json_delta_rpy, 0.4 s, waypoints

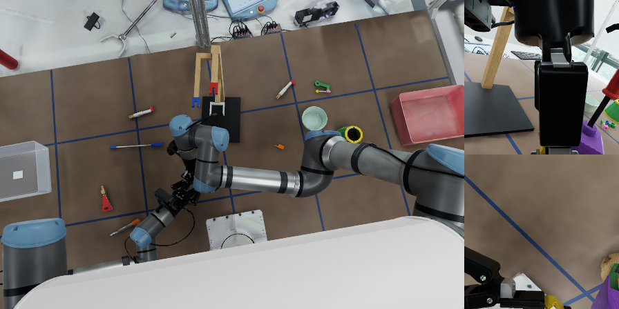R 290 110 183, -51 -2 -86, 58 -75 -33, 34. L 282 121 186, 58 -75 -32, -64 -67 39, 33. Camera 155 -8 1347, 18 -3 -98, -18 -98 -1

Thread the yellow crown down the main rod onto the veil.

{"right": {"grip": 0.55}, "left": {"position": {"x": 0.0, "y": -0.2, "z": 0.0}, "rotation": {"roll": 0.1, "pitch": 0.0, "yaw": 0.1}, "grip": 0.00}}
